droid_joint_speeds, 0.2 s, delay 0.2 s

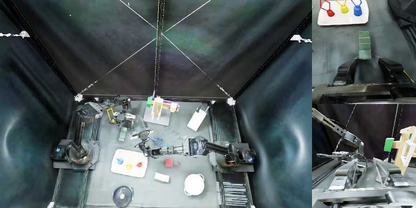R joints 0 47 -13 -107 79 131, 194 117 159, 93 34 12, 35 -93 -6, 48. L joints 51 31 10 -20 89 157, 184 220 15, -70 12 -71, 17 99 0, 53. Camera -205 21 1227, 44 -2 -90, 1 -100 3

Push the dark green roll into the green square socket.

[0.00, 0.00, 0.00, 0.00, 0.00, 0.00, 0.23, 0.00, 0.00, 0.01, 0.00, 0.00, 0.00, 0.13]
